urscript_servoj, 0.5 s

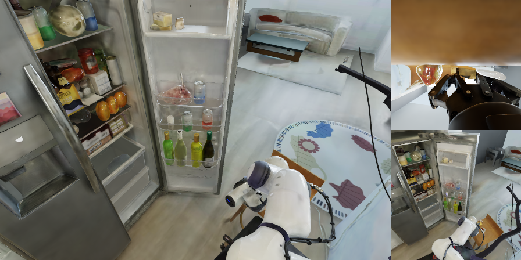R joints -64 89 13 -75 -149 119 157, 357 -622 614, 4 -93 -37, 100 4 0, 42. Camera 33 238 1756, 55 -51 -66, -68 -74 0
servoj([-1.1101, 1.5523, 0.2271, -1.3045, -2.5972, 2.0718, 2.7445])
rq_move(132)

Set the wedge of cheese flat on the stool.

servoj([-1.1126, 1.5525, 0.2293, -1.3037, -2.5983, 2.0716, 2.7440])
rq_move(15)
